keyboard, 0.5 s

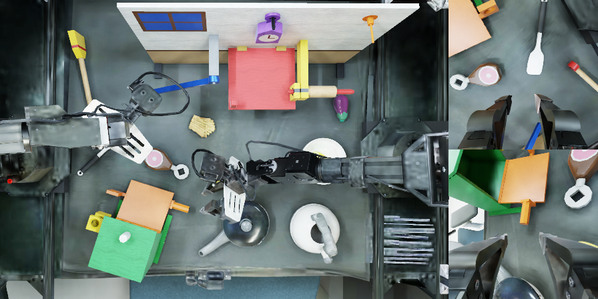R -28 793 -111, -71 61 -35, 11 59 80, 39. L -208 753 47, -6 100 5, -76 -8 65, 35. Camera 868, 2 100 2, 100 -2 0

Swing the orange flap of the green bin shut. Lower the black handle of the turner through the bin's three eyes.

R> a14 f9 s5 i2 e4 l2 x1 L> a43 f24 s16 k8 e3 j3 x1
